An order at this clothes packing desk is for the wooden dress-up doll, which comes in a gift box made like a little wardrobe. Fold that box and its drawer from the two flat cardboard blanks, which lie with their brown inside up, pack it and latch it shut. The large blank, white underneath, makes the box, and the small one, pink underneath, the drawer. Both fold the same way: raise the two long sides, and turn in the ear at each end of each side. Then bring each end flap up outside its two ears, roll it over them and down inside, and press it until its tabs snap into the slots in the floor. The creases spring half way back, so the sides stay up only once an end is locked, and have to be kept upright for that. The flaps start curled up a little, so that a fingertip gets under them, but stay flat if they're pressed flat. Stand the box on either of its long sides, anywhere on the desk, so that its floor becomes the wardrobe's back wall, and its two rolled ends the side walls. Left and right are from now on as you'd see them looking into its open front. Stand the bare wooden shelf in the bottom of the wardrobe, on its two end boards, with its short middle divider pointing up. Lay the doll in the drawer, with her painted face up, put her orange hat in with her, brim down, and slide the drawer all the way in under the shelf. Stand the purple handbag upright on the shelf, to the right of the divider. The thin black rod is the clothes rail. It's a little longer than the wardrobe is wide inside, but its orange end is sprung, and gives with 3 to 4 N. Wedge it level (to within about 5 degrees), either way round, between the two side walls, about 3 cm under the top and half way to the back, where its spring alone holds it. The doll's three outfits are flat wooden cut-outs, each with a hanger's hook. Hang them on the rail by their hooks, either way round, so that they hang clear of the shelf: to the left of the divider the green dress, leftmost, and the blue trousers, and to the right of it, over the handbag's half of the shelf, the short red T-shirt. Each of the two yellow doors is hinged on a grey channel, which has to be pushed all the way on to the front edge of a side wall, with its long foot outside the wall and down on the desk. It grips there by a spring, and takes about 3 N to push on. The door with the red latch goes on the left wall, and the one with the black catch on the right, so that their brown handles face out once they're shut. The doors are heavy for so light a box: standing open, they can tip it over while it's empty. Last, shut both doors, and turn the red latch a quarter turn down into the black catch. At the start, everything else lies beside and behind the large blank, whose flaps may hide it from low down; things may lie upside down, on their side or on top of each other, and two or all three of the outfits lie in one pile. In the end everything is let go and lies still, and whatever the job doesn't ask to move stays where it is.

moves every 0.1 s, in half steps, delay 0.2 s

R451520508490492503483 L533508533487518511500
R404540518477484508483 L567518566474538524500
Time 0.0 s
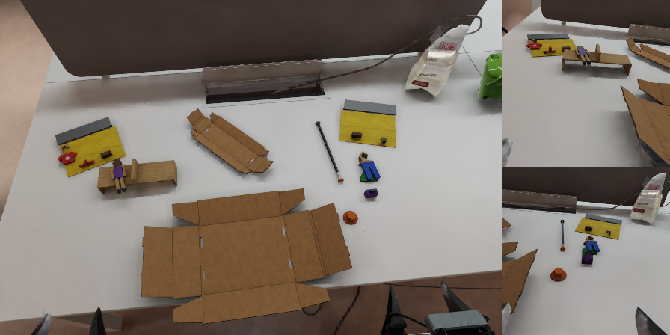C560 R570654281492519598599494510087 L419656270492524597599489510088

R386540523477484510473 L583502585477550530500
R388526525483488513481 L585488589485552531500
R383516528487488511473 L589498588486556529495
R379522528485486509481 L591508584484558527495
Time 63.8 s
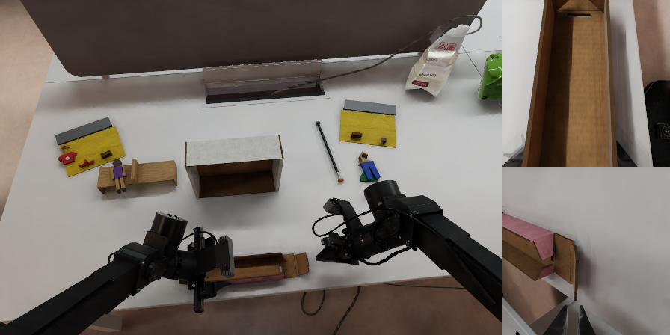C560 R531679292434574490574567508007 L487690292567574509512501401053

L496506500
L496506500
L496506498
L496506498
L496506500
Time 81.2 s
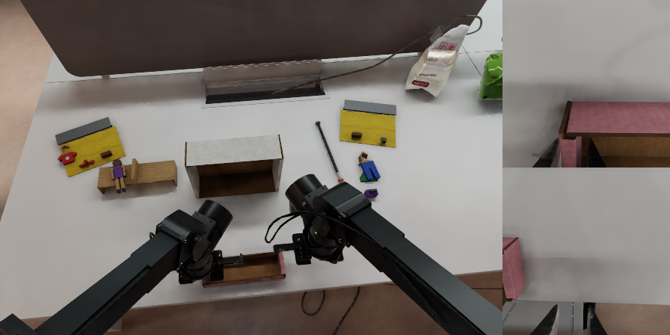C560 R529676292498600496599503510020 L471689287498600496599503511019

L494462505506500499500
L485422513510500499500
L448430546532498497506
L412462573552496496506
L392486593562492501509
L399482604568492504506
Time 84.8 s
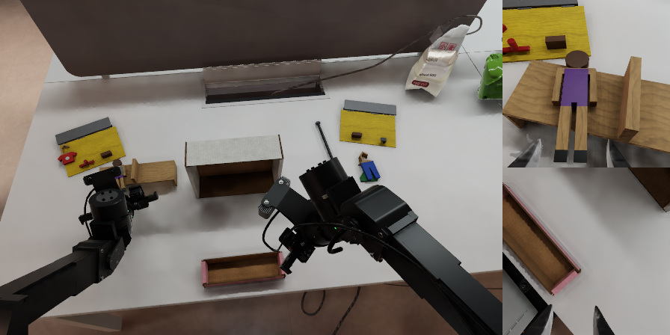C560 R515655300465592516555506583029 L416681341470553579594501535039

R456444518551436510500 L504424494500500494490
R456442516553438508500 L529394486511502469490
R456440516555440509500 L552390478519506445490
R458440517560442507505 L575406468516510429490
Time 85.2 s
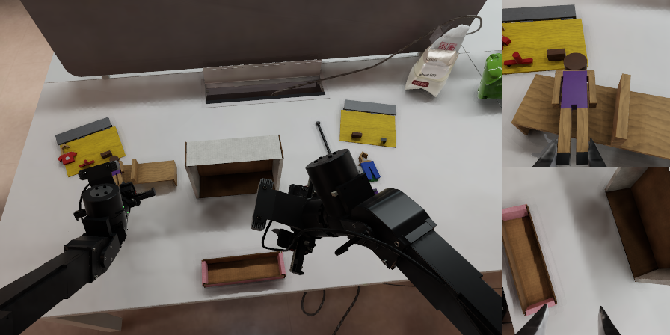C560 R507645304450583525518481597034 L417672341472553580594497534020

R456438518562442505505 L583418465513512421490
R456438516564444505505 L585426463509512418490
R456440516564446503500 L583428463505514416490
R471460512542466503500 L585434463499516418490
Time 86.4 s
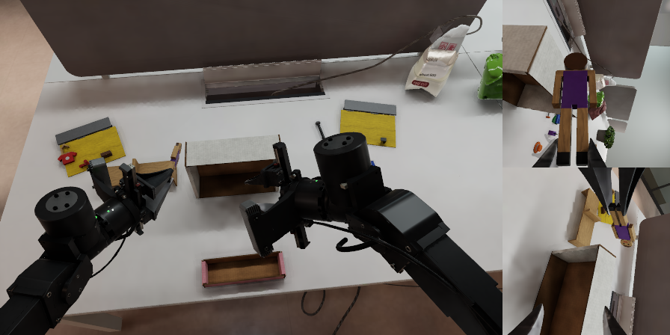C560 R495627311429561535472430566041 L466631323560529574513404527020

L588490459457540438490
L588502457450542444490
L588508455448544448490
L555504470467528467490
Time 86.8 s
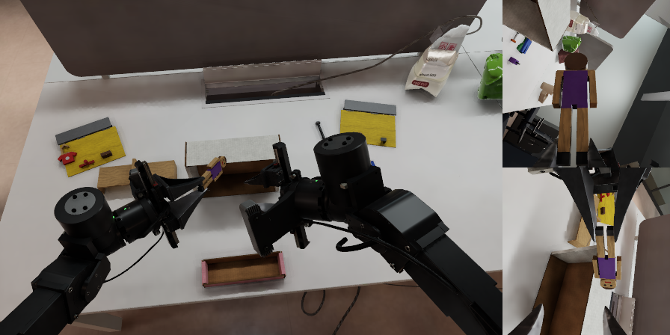C560 R495627311429561534472430566041 L484627315584515553483415550020

L519494486487512485490
L500490496
L498496498
hold
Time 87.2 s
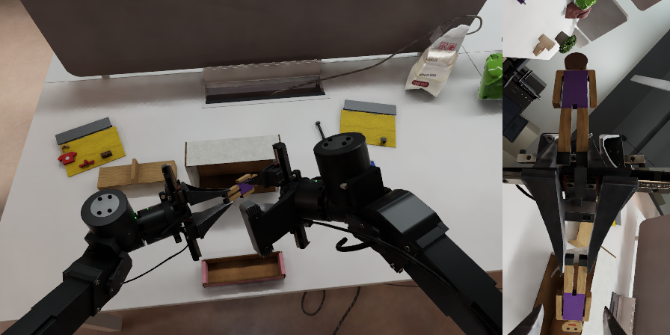C560 R495627311429561534472430566041 L493627310592507537478430568020

hold
hold
hold
hold
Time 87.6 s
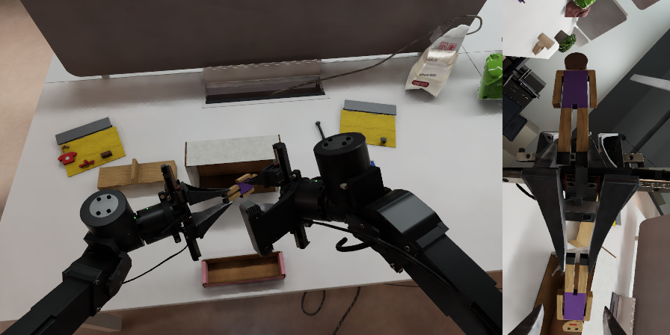C560 R495627311429561534472430566041 L493627310593507537478430568020

R475518512498502500500
R452538524496504502500
R458534523
R479512516
R493492511
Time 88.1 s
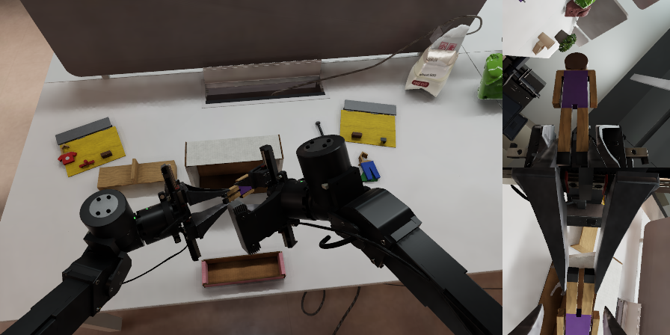C560 R490633312429562533472432568041 L493627310593507537478430568020

R496492506
R498494504502504500468
R500494504502502500468
R500496504502502500481
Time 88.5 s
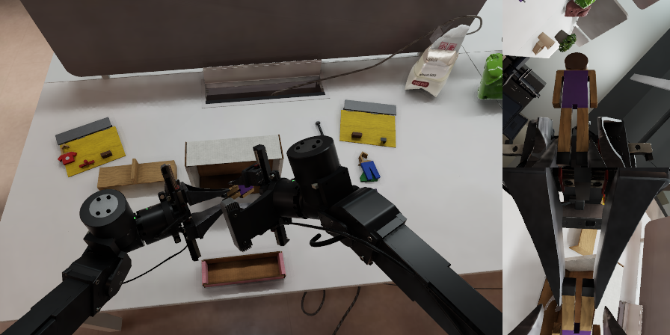C560 R488634314429561533473432568035 L493627310593507537478430568020

R500498500500502500491
R502498502500502500491
R500498502500502500491
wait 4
L500500502500500500515
L500500502500500500515
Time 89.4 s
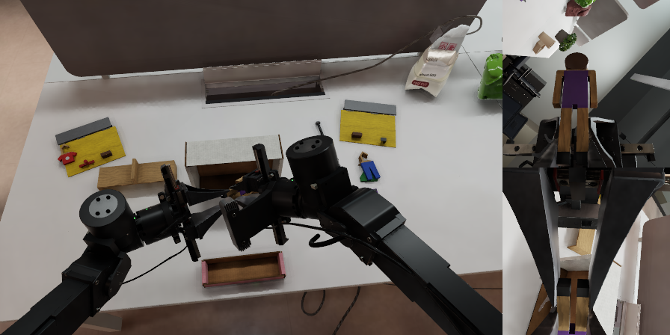C560 R487633314429561534474431567019 L493627309593507537478430568019

L500500500500500500511
hold
hold
hold
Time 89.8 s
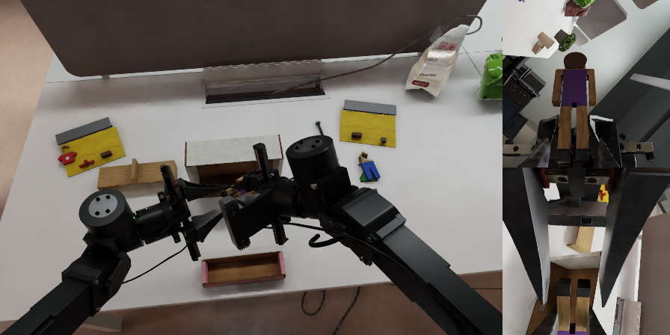C560 R488633315429561535474431568019 L493627310593506537478430568033

hold
L461500483502500502500
L421498465
R503532482481508486490 L414506467519492518500
R507566466460518475490 L434518474534484531500
R512594455449526464490 L449530482544480546500
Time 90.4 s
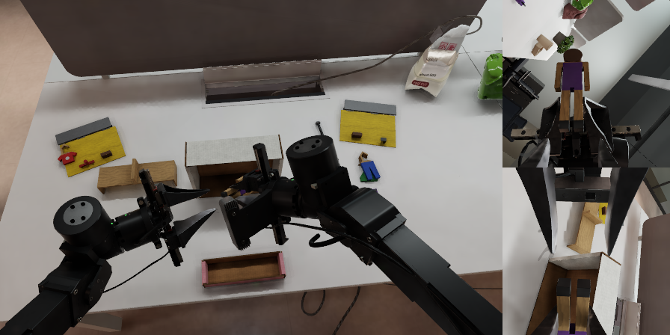C560 R488634314430562534474432569019 L483626307591507540477427565033

R516602453447528457490 L449534492548478554500
R518598453452530454490 L448536494547480560500
R520596451454530450490 L448538494545480564500
R522598450460530447490 L448536494541484568500
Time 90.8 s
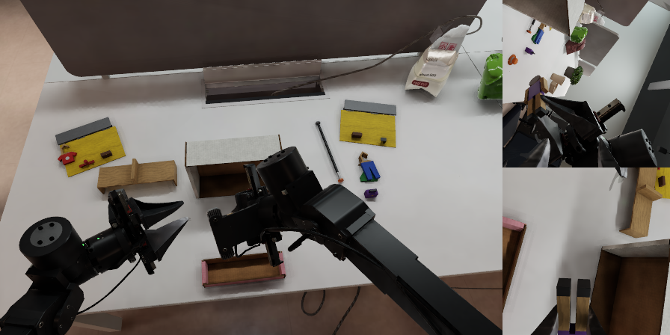C560 R490649306449583522472460588019 L472630304582518554494408540033

R524600448463528443490 L446536494538488571500
R524598448469528441490 L447538492532492575500
R529596446473526438490 L449538490528494577500
R525558464483518458490 L449538490524498578500
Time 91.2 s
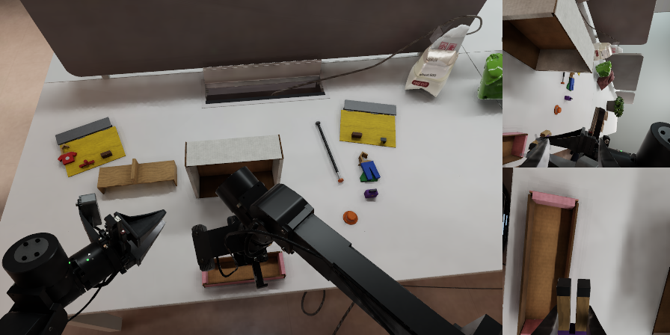C560 R493667296481598505480491597019 L462636304565532568531406515033

R520522482494508479490 L449538490521500580500
R512496497500504494490 L449538490517504580500
R512496501 L449534490513506581500
R508498499 L449534490507508581500
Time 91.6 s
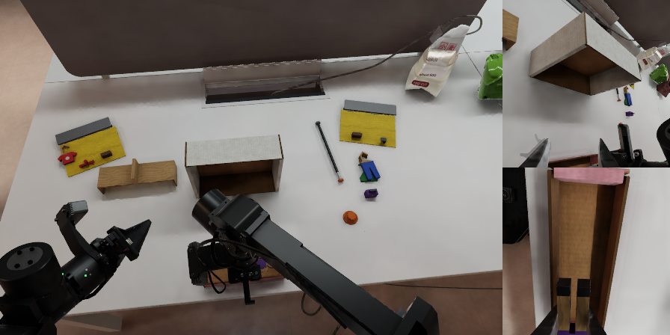C560 R496676289502600496487504599019 L452641303547545576566425503033

R508498499 L449532490505510583500
R508498497 L449530490501514582500
R506498497 L451530488497518582500
L469518491498512552500
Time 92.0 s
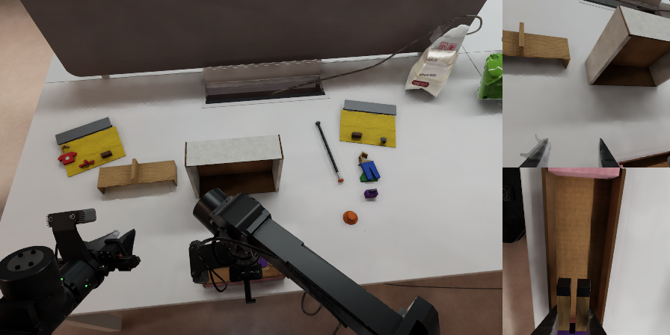C560 R497676290503600497488503599019 L439647301521559578596473494033

L488512495496506524500
L500506498498502506500
L500506496
L500506496
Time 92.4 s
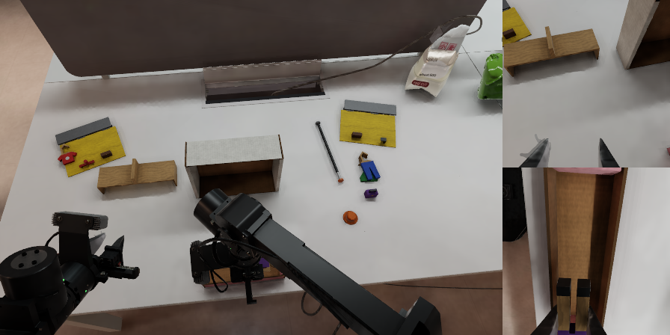C560 R497676290504600497488503599019 L433649300509563577599500488033

L500506498
L500506498
L500504498
hold
hold
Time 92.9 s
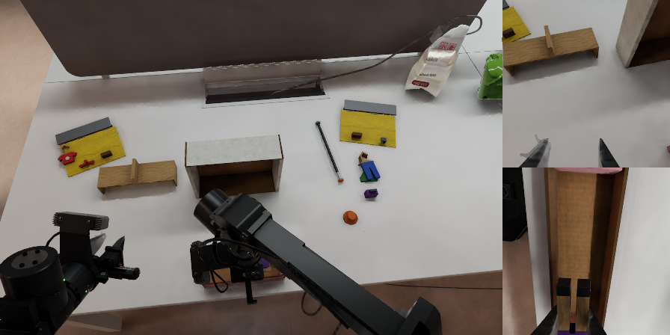C560 R497676290504600497488503599019 L433650300509564577599501488033

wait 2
R500520504
R498536506
R495538508
R495536510
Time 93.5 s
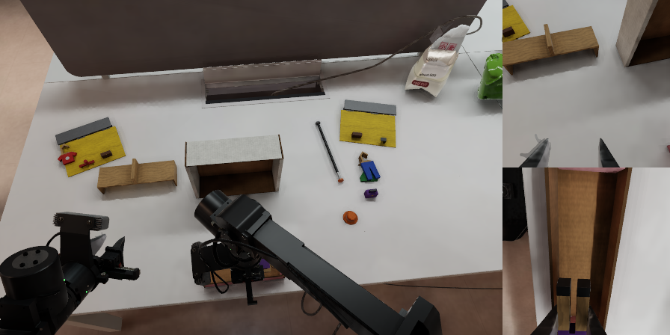C560 R497678289505600497488504599019 L433650300509564576599501488033

R497536510
R499532508
R499526508
R498524506
